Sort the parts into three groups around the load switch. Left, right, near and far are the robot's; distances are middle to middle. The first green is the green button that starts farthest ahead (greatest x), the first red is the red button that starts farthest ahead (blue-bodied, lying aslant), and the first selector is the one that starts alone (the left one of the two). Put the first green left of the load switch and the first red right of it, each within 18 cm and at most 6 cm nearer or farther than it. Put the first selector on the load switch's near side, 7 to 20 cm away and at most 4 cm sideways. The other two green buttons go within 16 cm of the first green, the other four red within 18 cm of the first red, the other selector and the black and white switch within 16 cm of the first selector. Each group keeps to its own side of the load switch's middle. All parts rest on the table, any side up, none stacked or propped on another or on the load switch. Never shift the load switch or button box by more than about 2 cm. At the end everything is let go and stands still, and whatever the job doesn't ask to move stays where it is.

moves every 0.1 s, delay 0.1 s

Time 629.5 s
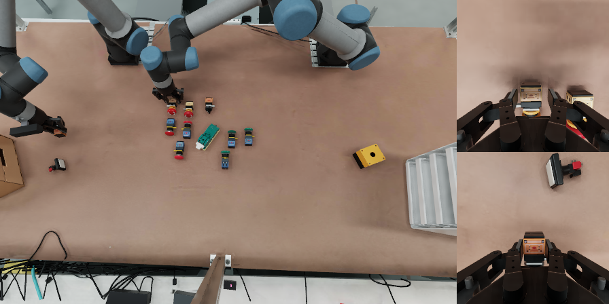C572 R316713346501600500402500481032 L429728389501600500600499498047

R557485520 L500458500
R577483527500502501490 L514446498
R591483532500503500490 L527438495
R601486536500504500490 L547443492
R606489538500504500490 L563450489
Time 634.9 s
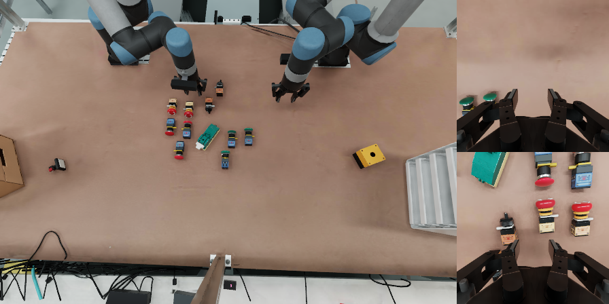C572 R453710387500600500401500513049 L551694370500600500600500498047

R390501446500522500510
R390502447500523500509
R390502447499525500510
R390502447499526500509
R390502447499527500511
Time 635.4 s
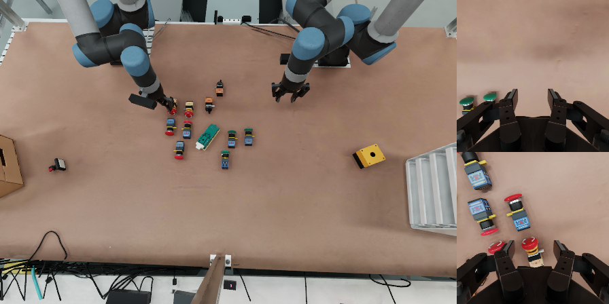C572 R420710370500600500407500536061 L550694370500600500600500498047

R390502447500528500511
R390502447500528500511
R390502446500529500511
R390502445500528500506
R390502445500528500505
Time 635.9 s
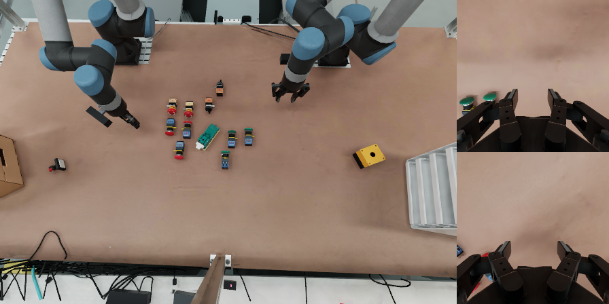C572 R388711353500600500421500561074 L550694370500600500600500498047

R390503445500527500500
R390503445500526500500
R390503445500525500500
R390503446500524500500
R390503446501522500500
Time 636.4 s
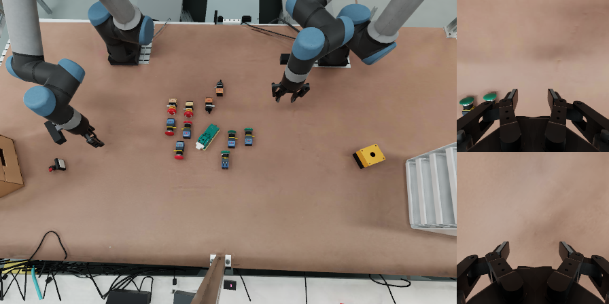C572 R355711336500600500440500580077 L550694370500600500600500498047

R390503446501520500500
R398503450501517500500
R406502454500515500500
R424502464500511500500
R440502472500509500500
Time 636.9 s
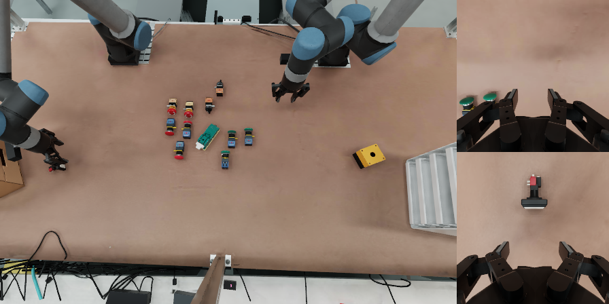C572 R324712320500600500458500591077 L550694370500600500600500498047

R460501482500506500500
R476501490500503499500
R487501495
R493501498
R496501500
